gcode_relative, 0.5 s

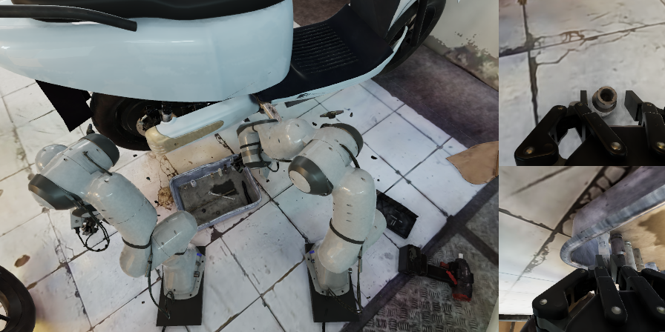R 437 89 74, 24 60 -76, -93 37 0, 15. L 151 770 24, -24 66 -71, 94 34 0, 55. Camera -188 14 1208, 47 0 -88, -2 -100 -1

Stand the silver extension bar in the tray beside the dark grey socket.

T1 G91 G1 X0.0 Y0.0 Z0.0 A0.0 B0.0 C0.0 S0.0
T2 G91 G1 X0.2 Y0.5 Z0.1 A0.0 B0.0 C0.0 S55.3
